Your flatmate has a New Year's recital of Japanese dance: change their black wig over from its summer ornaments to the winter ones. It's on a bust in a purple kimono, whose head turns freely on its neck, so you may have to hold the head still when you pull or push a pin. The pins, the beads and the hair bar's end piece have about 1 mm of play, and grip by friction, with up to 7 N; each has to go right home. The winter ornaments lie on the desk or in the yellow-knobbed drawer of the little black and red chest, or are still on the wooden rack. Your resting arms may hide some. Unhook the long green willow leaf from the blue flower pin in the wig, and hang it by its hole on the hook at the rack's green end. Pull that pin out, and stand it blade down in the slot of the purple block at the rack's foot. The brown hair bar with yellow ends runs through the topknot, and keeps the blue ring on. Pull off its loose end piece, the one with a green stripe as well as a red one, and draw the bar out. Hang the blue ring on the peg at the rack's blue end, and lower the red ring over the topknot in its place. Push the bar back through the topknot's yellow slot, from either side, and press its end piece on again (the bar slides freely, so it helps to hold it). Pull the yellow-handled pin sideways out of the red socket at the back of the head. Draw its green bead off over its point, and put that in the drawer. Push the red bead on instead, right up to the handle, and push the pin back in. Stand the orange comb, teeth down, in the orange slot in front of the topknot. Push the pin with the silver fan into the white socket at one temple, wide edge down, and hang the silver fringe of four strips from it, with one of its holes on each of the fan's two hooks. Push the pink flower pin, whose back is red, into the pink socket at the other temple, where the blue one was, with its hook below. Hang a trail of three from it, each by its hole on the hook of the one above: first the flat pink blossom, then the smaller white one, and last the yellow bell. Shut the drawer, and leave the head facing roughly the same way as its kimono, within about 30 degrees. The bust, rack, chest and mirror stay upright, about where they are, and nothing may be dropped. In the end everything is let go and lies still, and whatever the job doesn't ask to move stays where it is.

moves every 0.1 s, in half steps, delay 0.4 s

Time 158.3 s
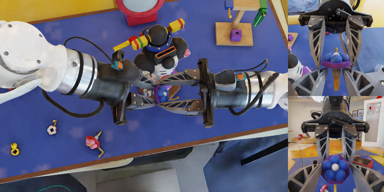C570 R507650305400503496496501600039e626601261 L506652305577564503505498400021e396576251

R522504514491522490490 L459470550503480496500
R519506505489520490490 L468476545502482498500
R516506503491518492490 L470476548502482498505
R519506507491520492490 L467474555503480496505
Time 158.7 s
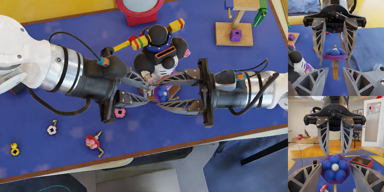C570 R508650305400504497497501600039e626601261 L500647305577564504506498400021e395575246

R519508505489518492490 L466476557503480496500
R523508508487522490490 L476490559503474494500
R530510513486530488490 L481500564505470495500
R532510515486530488490 L495522552503468494508
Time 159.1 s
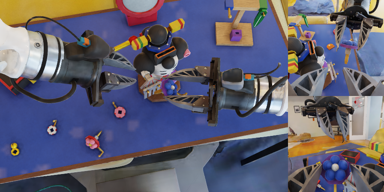C570 R512650309401511513514506599039e629593256 L493642315577562515519499402024e393576242

R532512515486530488490 L511534544501468492508
R535514522486530488490 L512526516499484496500
R535518524484530487490 L507510497
R537524534486530488490
